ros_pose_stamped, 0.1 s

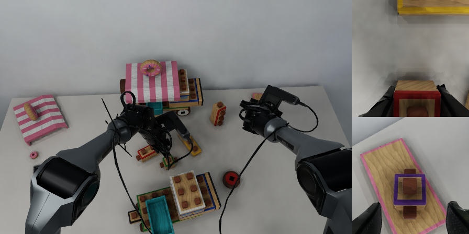R 490 -303 72, 57 -43 -70, -60 -80 1, 53. L 404 40 26, 12 -23 -97, -88 -48 1, 31. Camera 14 15 800, 54 -3 -84, -5 -100 0
right_pose: {position: {x: 0.4896, y: -0.3026, z: 0.0724}, orientation: {x: 0.875, y: -0.288, z: 0.367, w: 0.126}}
right_gripper: {position: 0.0525}
left_pose: {position: {x: 0.4043, y: 0.0399, z: 0.0262}, orientation: {x: 0.852, y: -0.507, z: 0.110, w: 0.070}}
left_gripper: {position: 0.0310}

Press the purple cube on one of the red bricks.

right_pose: {position: {x: 0.4928, y: -0.3005, z: 0.0693}, orientation: {x: 0.874, y: -0.292, z: 0.369, w: 0.123}}
right_gripper: {position: 0.0519}
left_pose: {position: {x: 0.3900, y: 0.0538, z: 0.0674}, orientation: {x: 0.853, y: -0.506, z: 0.109, w: 0.069}}
left_gripper: {position: 0.0002}
